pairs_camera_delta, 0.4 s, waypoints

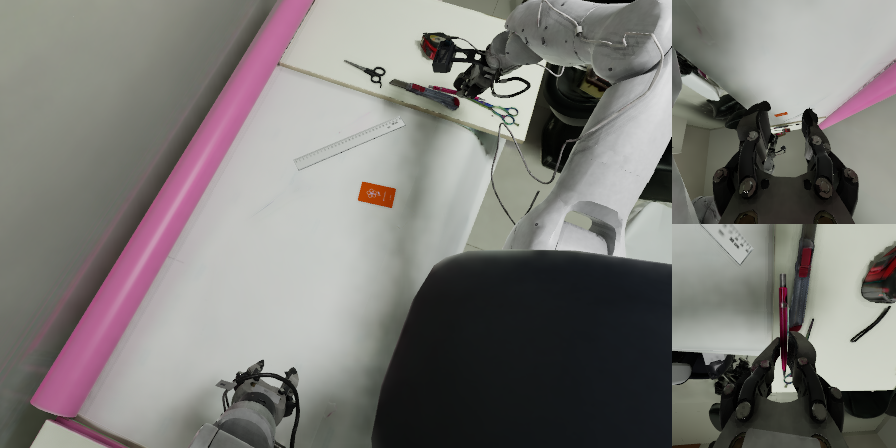R 307 -324 1024, -29 17 94, 33 -90 27, 9. L -108 256 709, 6 -10 99, -89 -45 1, 40. Camera 917, 0 -38 -92

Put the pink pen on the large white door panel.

R: position x=+70 y=-55 z=+37 rotation rx=+1.6 ry=+6.3 rz=+13.7 grip=-9 | L: position x=+0 y=+0 z=+0 grip=+1
